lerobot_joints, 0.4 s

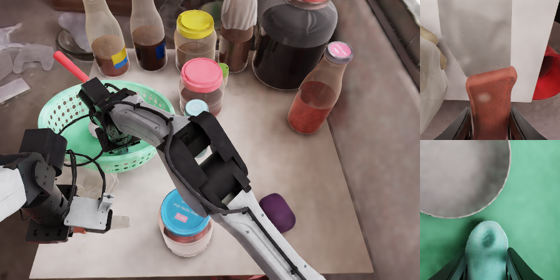R joints 45 156 131 -45 3 17, 426 194 54, 29 21 -93, 47 -88 -5, 32. L joints 4 74 35 -49 -7 93, 182 255 126, 3 13 -99, -100 -3 -3, 30. Camera -1 -13 718, 55 -4 -83, -2 -100 4
{"right_j1.pos": 44.9, "right_j2.pos": 155.9, "right_j3.pos": 131.5, "right_j4.pos": -45.0, "right_j5.pos": 3.3, "right_j6.pos": 17.3, "right_grip.pos": 33, "left_j1.pos": 4.3, "left_j2.pos": 73.6, "left_j3.pos": 35.2, "left_j4.pos": -49.4, "left_j5.pos": -7.1, "left_j6.pos": 92.6, "left_grip.pos": 31}

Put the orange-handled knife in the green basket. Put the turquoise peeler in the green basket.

{"right_j1.pos": 45.5, "right_j2.pos": 153.8, "right_j3.pos": 128.4, "right_j4.pos": -42.7, "right_j5.pos": 5.1, "right_j6.pos": 17.8, "right_grip.pos": 0, "left_j1.pos": 4.3, "left_j2.pos": 73.6, "left_j3.pos": 35.2, "left_j4.pos": -49.4, "left_j5.pos": -7.1, "left_j6.pos": 92.6, "left_grip.pos": 0}
